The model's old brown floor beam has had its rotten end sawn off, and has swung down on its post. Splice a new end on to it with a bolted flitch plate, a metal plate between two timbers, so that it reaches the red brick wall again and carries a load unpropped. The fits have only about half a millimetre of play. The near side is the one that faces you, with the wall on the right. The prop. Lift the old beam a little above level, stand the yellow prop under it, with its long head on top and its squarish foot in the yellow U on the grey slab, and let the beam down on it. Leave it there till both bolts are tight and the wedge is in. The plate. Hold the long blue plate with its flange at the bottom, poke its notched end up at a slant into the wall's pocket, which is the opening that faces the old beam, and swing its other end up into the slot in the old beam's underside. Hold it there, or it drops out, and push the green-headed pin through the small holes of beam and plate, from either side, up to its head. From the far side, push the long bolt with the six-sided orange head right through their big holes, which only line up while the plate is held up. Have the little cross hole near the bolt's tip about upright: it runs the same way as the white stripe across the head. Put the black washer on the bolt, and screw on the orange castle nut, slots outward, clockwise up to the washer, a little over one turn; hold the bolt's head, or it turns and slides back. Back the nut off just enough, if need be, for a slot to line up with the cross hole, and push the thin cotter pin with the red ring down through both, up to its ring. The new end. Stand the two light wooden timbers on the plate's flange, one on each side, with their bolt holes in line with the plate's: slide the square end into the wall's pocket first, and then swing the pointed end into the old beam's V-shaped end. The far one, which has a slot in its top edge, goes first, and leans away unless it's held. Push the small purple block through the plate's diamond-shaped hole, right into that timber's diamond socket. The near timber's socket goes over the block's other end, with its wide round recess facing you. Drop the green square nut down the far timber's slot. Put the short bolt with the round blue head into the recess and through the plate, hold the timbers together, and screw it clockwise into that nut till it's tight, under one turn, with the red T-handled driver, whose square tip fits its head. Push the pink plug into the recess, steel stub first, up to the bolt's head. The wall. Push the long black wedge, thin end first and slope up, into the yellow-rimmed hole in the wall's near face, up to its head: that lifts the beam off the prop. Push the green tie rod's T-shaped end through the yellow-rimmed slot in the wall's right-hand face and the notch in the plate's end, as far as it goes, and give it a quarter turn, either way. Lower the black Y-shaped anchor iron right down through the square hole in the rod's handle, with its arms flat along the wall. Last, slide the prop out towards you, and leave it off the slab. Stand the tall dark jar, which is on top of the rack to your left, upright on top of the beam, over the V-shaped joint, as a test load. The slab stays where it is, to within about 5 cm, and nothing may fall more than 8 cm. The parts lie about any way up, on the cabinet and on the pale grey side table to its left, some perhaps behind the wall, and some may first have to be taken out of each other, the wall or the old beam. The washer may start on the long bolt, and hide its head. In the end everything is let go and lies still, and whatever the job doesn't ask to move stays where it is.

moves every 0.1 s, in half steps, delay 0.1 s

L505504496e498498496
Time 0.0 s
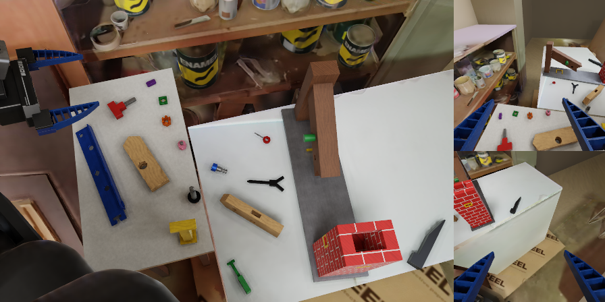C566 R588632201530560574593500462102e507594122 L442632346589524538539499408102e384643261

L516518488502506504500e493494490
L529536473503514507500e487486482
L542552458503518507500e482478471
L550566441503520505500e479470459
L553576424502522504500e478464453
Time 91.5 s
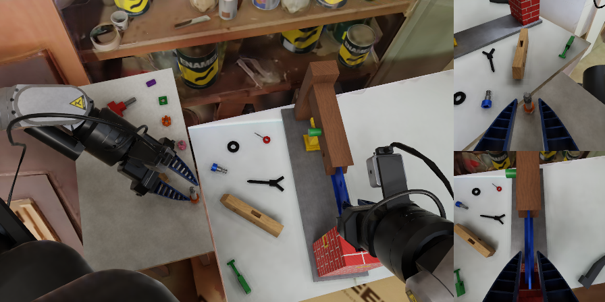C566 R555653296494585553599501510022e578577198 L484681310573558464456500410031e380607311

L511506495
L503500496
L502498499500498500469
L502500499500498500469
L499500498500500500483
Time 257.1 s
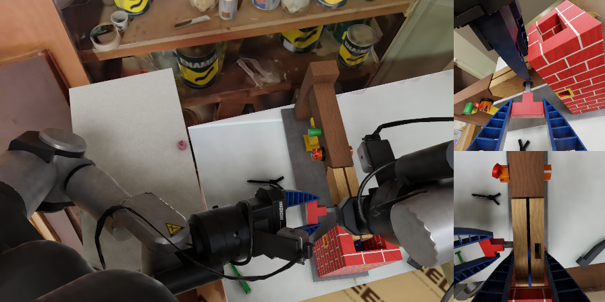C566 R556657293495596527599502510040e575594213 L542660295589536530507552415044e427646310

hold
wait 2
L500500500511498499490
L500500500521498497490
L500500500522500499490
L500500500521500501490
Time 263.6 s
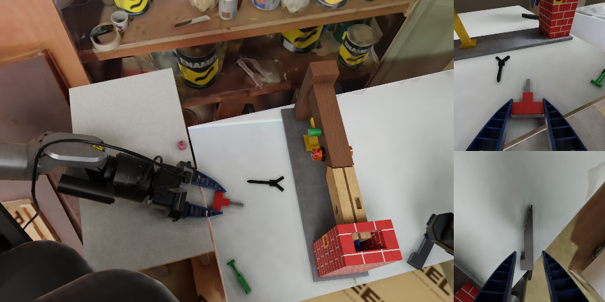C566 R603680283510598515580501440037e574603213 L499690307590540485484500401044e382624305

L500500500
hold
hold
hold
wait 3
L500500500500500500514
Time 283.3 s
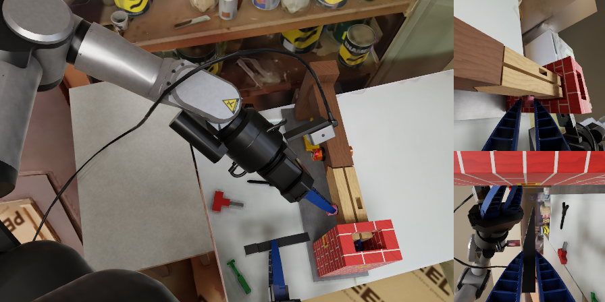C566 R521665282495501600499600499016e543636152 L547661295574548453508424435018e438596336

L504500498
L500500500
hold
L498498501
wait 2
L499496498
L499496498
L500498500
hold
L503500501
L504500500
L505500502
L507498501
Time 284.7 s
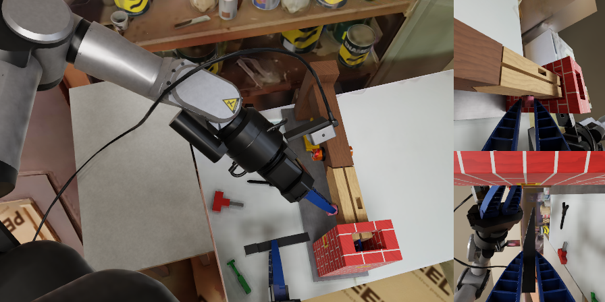C566 R521665282495501600499600499016e543636152 L548660295574548453508424435018e438596336

L509498500
L506498499
L506498499
L509498500
L507498501
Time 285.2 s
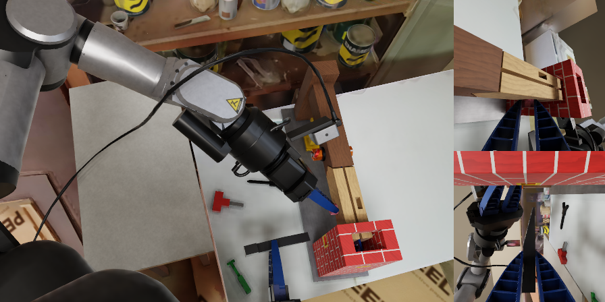C566 R521665282495501600499600499016e543636152 L549660295574548452508424435018e439596336

L500500500
hold
hold
hold
hold
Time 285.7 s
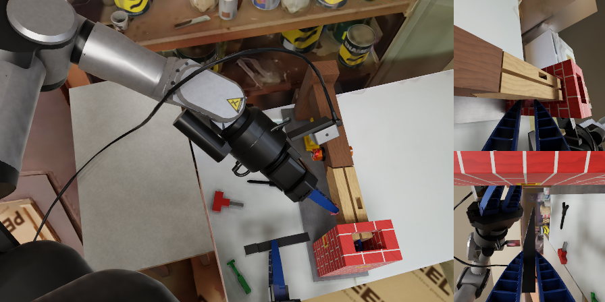C566 R521665282495501600499600499016e543636152 L549660295574548452508424436018e439596336

L500500500500500500514
L500500500500500500508
L500500500500500500505
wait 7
L478492506
L459486511
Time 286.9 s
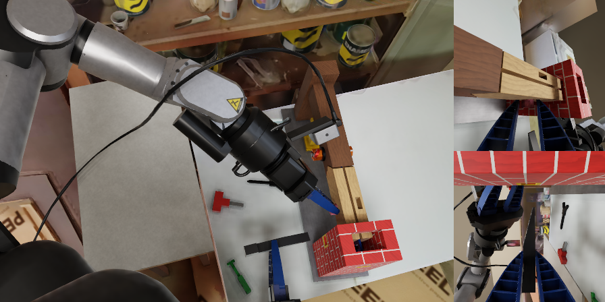C566 R521665282495501600499600499016e543636152 L547660295574548452508424435026e435597336

L438490509493496499500
L425494500485492496500
L405502492475484494500
L397506489466480489500
L408512488457474489518
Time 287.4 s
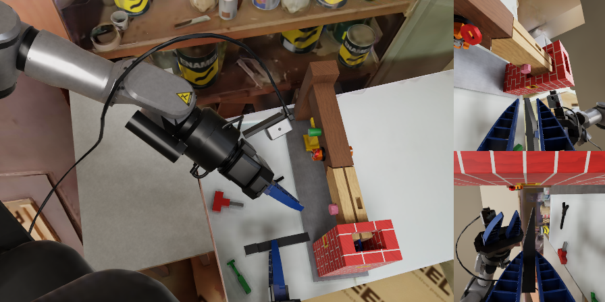C566 R521665282495501600499600499016e543636152 L527658295581535453507414449026e414602332

L423510492453470489518
L432512483452472487510
L439516478452472487500
L441522459457474489500
L440528442463478491500
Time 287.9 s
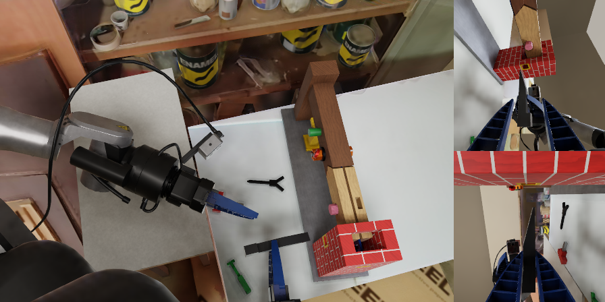C566 R521665282495501600499600499016e543636152 L510661289594508466504401488042e390619315

L453524447471484494500
L466518461480488496500
L483508482492494497500
L494504496
hold
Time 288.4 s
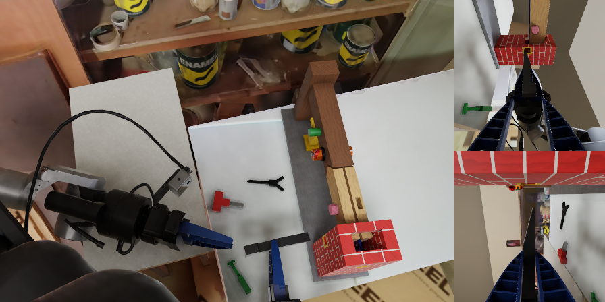C566 R521665282495501600499600499016e543636152 L503664280596500473501400503042e382627301

hold
L517498494
L534498488500496500500
L536496487
L531496490
L527498492
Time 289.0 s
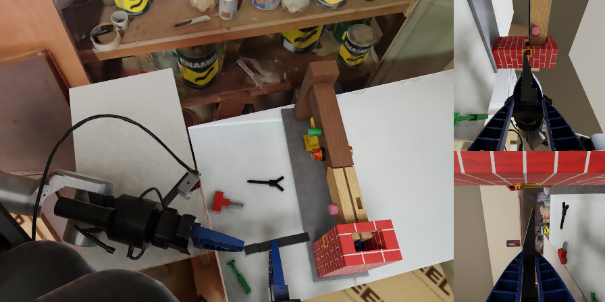C566 R521665282495501600499600499016e543636152 L509664279597500475501400502042e384630300

L524498491
L515498495
L505498497
L502500499500500500460
L499500498500500500460
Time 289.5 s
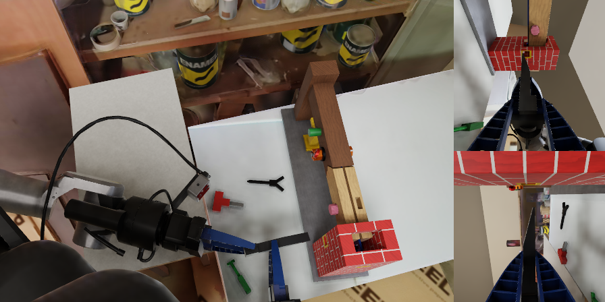C566 R521665282495501600499600499016e543636152 L512664278597500475500400502028e386633300

L499500498500500500472
L499500498500500500476
L500500500500500500476
L502500499500500500476
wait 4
R500500500501500502515
R500500500501500502515
R498500501500500500511
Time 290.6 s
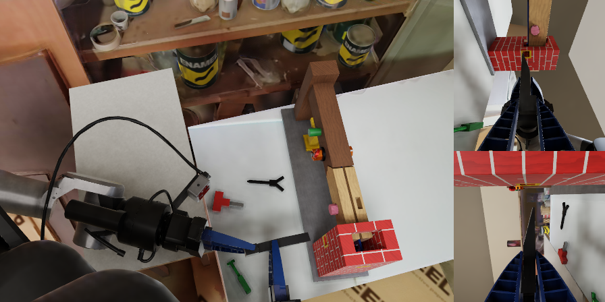C566 R521665282495500600499600500028e543635152 L512664278597500475500400502025e386633300

hold
hold
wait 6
R502500477
R502500453
R498512448500492482500
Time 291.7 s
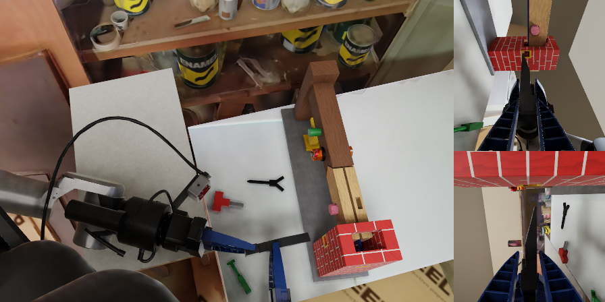C566 R521664277495500600499600500029e545633151 L512664278597500475500400502025e386633300

R493516457502484466500
R495520471503480454500
R493522481503478450500
R493522486505476449500
R493522486505476449500
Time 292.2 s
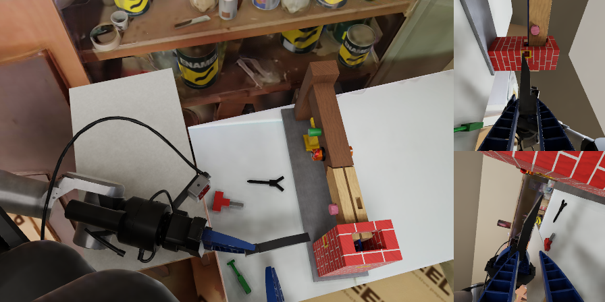C566 R518669270477502597538592507029e552625151 L512664278597500475500400502025e386633300

R495522485504478447500e517480503
R494522483504478447500e514480498
R498520486503478450500
R496520486502476448500
R493518486505476449500
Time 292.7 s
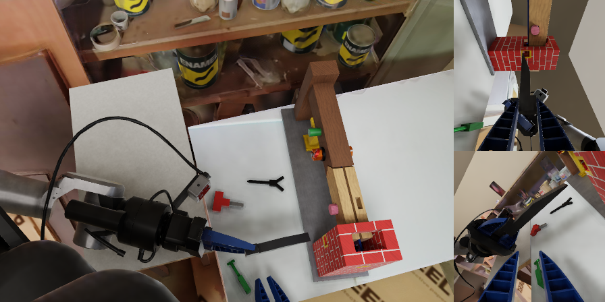C566 R516674266460514591573564522029e558620153 L512664278597500475500400502025e386633300

R492518484505478449500
R492518484505478449500
R491516485505476449500
R493518486505476449500 L510500502500508500490
R493516486505476449500e512478503 L522500505501516502490
